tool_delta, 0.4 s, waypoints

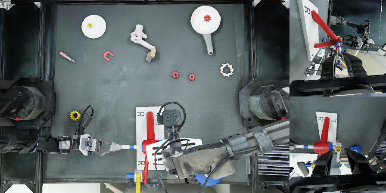R 76 653 -119, 2 100 2, 99 -3 10, 37. L -95 687 -131, 100 0 2, -1 -96 27, 14. Camera 832, -1 100 6, 100 1 0

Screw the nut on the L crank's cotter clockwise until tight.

R500498499502501384501 L499500500501500499495
